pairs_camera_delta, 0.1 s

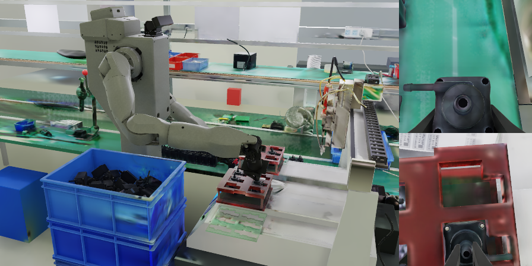R 243 189 1597, 21 66 72, 91 13 -38, 11. L 189 182 2326, 64 77 0, -37 32 -87, 44. Camera 1017, 0 -94 -34

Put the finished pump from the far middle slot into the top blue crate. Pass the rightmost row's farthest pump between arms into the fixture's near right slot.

R: position x=+0 y=+0 z=+0 rotation rx=+0.0 ry=+0.0 rz=-0.1 grip=-11 | L: position x=+0 y=+0 z=+0 rotation rx=-0.1 ry=+0.1 rz=+0.0 grip=-16
